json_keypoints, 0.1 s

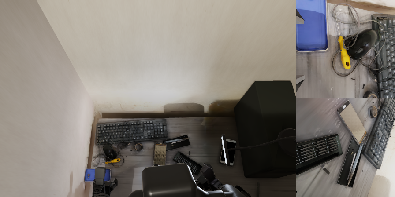R 182 -198 57, 61 43 -67, 57 -82 0, 107. L 170 278 66, 52 -6 -85, -11 -99 0, 79. Camera 8 44 1336, 44 -2 -90, -7 -100 -2
{"right": {"points": [108.6, -248.7, 137.4, 145.2, -145.8, 57.0, 217.9, -249.5, 57.1]}, "left": {"points": [108.2, 285.3, 168.7, 164.9, 229.1, 66.2, 175.5, 327.8, 66.0]}}

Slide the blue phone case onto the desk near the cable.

{"right": {"points": [108.6, -248.7, 137.1, 145.3, -145.8, 56.7, 217.9, -249.5, 56.8]}, "left": {"points": [109.8, 285.5, 167.6, 166.1, 232.9, 64.6, 175.9, 324.9, 64.5]}}
